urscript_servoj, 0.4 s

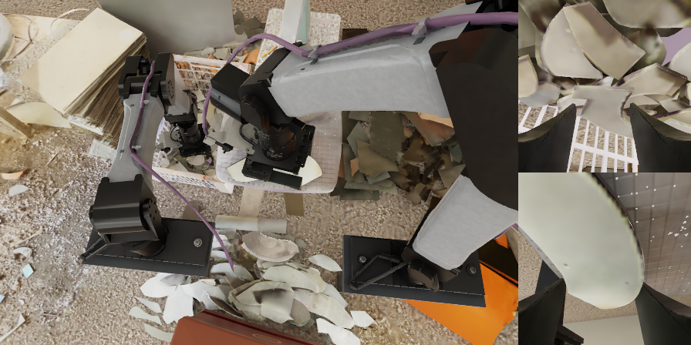R joints 58 102 60 -50 4 -20, 154 -26 521, 5 -7 -100, 98 -20 6, 65. L joints 10 191 113 -10 -4 -101, 401 282 99, 2 8 -100, 93 37 4, 53. Camera -83 4 1060, 38 8 -92, 10 -99 -4
servoj([1.0176, 1.7740, 1.0491, -0.8797, 0.0756, -0.3479]) # right
rq_move(64) # right
servoj([0.1811, 3.3259, 1.9650, -0.1822, -0.0733, -1.7622]) # left
rq_move(99) # left

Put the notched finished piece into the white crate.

servoj([1.0216, 1.7727, 1.0482, -0.8759, 0.0786, -0.3437]) # right
rq_move(26) # right
servoj([0.1794, 3.3259, 1.9641, -0.1822, -0.0733, -1.7637]) # left
rq_move(49) # left
